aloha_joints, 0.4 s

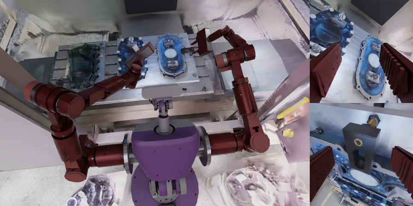R joints 59 96 -109 -51 -117 51 49, 761 -312 112, 36 43 -82, -91 0 -40, 61. L joints 75 -99 -118 -101 -77 22 -148, 578 67 333, 85 -10 -52, 21 -84 50, 41. Camera -166 48 1099, 45 -3 -89, -10 -99 -2
[1.316, -1.726, -2.052, -1.759, -1.340, 0.380, -2.589, 0.45, 1.021, 1.673, -1.899, -0.888, -2.040, 0.883, 0.849, 0.66]

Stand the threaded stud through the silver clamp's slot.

[1.316, -1.726, -2.052, -1.759, -1.340, 0.380, -2.589, 0.44, 1.073, 1.675, -1.803, -0.958, -1.887, 0.710, 1.008, 0.65]
